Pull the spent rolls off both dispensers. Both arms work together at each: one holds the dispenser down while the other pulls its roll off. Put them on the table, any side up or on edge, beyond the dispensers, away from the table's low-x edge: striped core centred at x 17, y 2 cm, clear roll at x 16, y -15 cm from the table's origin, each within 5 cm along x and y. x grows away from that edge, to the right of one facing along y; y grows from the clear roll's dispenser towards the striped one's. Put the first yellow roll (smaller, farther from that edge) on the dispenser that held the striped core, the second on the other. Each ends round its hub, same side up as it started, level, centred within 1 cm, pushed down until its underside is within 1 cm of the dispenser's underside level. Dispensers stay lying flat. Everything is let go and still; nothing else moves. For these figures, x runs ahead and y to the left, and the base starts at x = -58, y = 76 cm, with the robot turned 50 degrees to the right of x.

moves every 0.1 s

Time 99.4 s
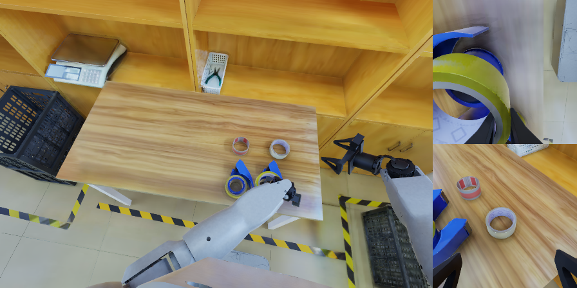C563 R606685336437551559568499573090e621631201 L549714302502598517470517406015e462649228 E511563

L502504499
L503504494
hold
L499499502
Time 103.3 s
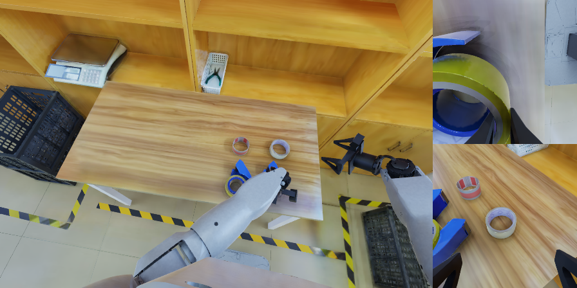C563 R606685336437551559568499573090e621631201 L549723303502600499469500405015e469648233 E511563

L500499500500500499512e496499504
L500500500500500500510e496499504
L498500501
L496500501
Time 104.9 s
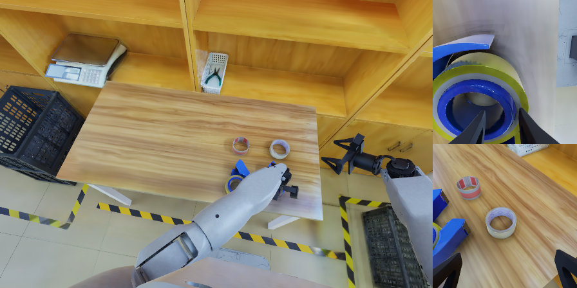C563 R606685336437551559568499573090e621631201 L551724306503600499469500405032e470647238 E511563

L499506502
L499507500
L501503500
L500502500
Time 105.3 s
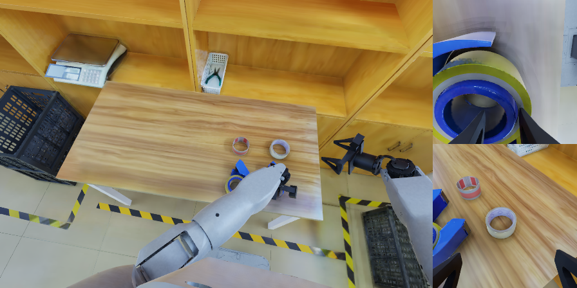C563 R606685336437551559568499573090e621631201 L551725307503600499469500405032e470647238 E511563

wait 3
L500497500
L500492500
L499481500
L498471500
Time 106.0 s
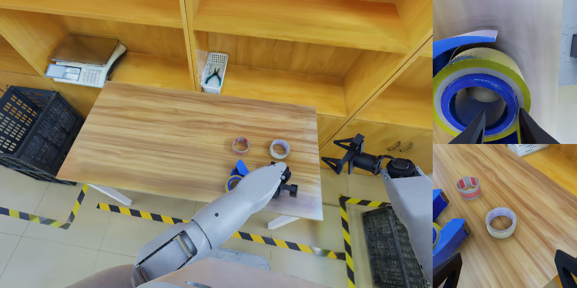C563 R606685336437551559568499573090e621631201 L551721307503600499469500405032e468647239 E511563

L487466500
L477465499
L461469498500500500528
L451473497500500500528
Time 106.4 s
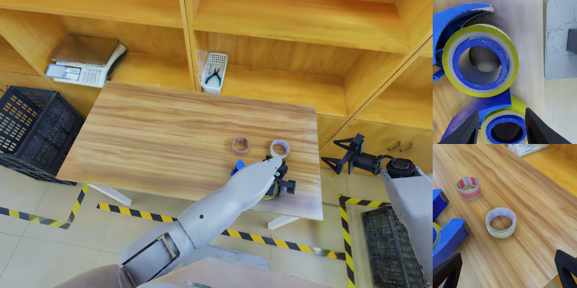C563 R606685336437551559568499573090e621631201 L542708307504600500469501405051e457648238 E511563

L442480496499500501516
L439486496
L439490496
L439492494
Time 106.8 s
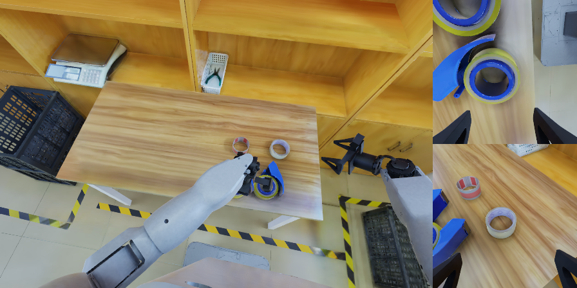C563 R606685336437551559568499573090e621631201 L519702308503600500470501405059e438647235 E511563

L438493493
L437493493e441484492
L443493493e444481495
L444492496e447480495
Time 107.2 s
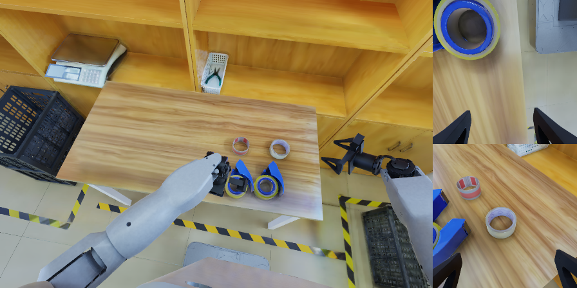C563 R606685336437551559568499573090e621631201 L497700306503600499470500405059e419642232 E511563

L458493497
L473496496
L491498495
L500498494e494496500
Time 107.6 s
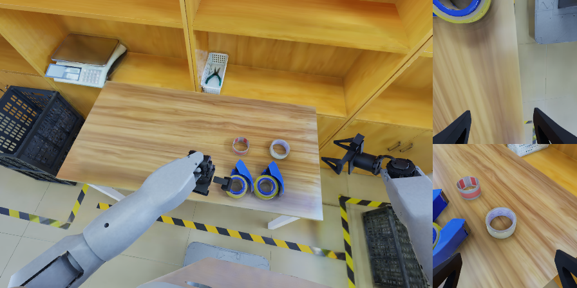C563 R606685336437551559568499573090e621631201 L487699307502600500470500405059e410639230 E511563

L501498497e495497502
L501498497
L500497500
L501496500
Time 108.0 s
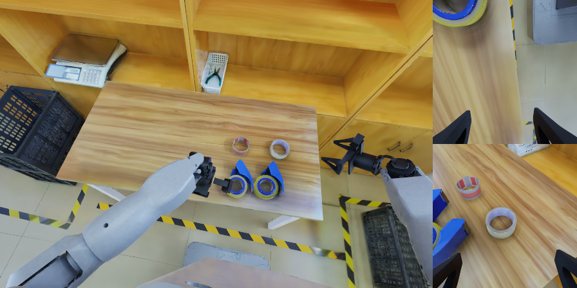C563 R606685336437551559568499573090e621631201 L487699305502600499469500405059e409638230 E511563

L501497500
L501498500
hold
hold
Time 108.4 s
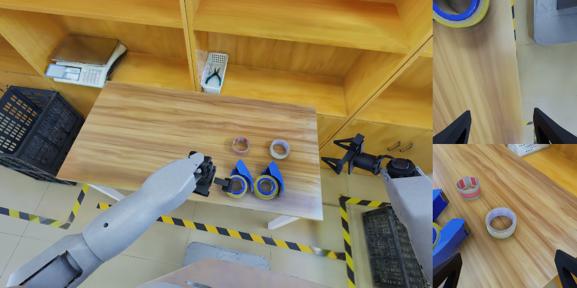C563 R606685336437551559568499573090e621631201 L487699306503600499469500405059e409638231 E511563

hold
hold
hold
hold
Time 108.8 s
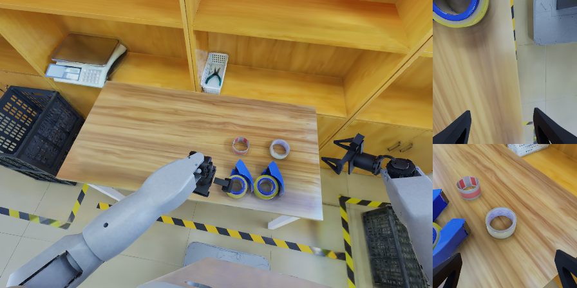C563 R606685336437551559568499573090e621631201 L487699306503600499469500405059e409638231 E511563

hold
hold
hold
hold
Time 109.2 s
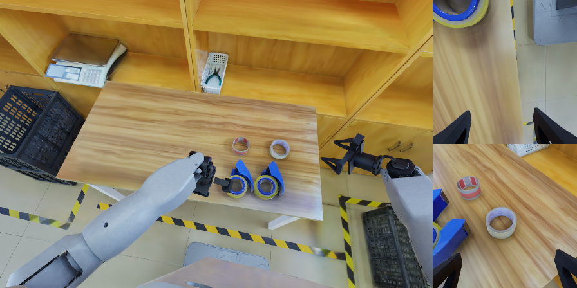C563 R606685336437551559568499573090e621631201 L487699306503600499469500405059e409638231 E511563

hold
hold
hold
hold
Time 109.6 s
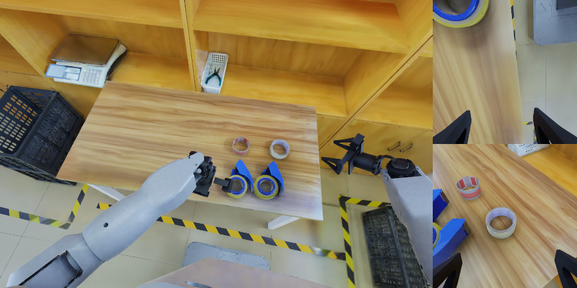C563 R606685336437551559568499573090e621631201 L487699306503600499469500405059e409638231 E511563

done
